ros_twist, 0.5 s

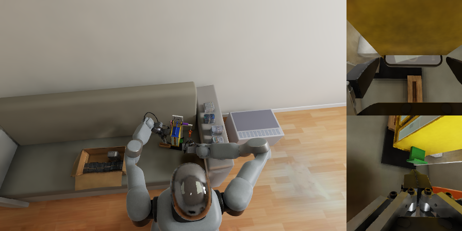R 516 -71 173, 57 31 -76, 82 -12 57, 0. L 587 36 136, -17 -62 -76, -97 26 0, 98. Camera -102 50 1534, 56 -3 -83, -9 -100 -3

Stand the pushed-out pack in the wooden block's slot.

right_twist: {linear: {x: 0.000, y: 0.000, z: 0.000}, angular: {x: 0.00, y: 0.00, z: 0.00}}
right_gripper: {position: 0.000}
left_twist: {linear: {x: 0.000, y: 0.001, z: -0.002}, angular: {x: -0.01, y: 0.00, z: -0.01}}
left_gripper: {position: 0.047}
